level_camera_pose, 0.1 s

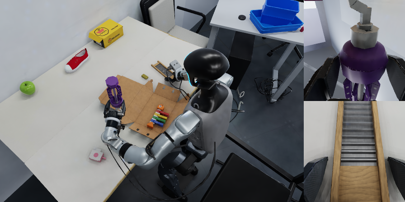R 118 947 887, -48 65 59, 77 0 63, 80. L -156 762 554, 9 -10 99, -100 2 9, 57. Camera 958, 0 81 59, 100 0 0
R530737472452565559577500563080 L461690388509490599400502509057

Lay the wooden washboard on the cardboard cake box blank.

R530737472452565559577500564077 L461691388509490599400502509040
